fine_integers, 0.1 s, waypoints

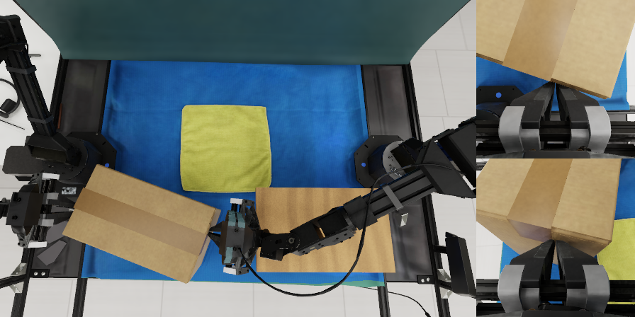R -189 54 190, 7 81 -58, 100 -9 0, 0. L -141 370 185, -1 -60 -80, -100 2 -1, 0. Camera -157 4 806, 23 -1 -97, 1 -100 2
-18948,5414,18973,-17334,-15934,-8926,0,-14080,37014,18454,18308,-18810,6152,0

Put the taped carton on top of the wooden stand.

-16832,6552,20193,-17799,-15550,-9149,0,-13892,36157,19775,18403,-18409,6311,0
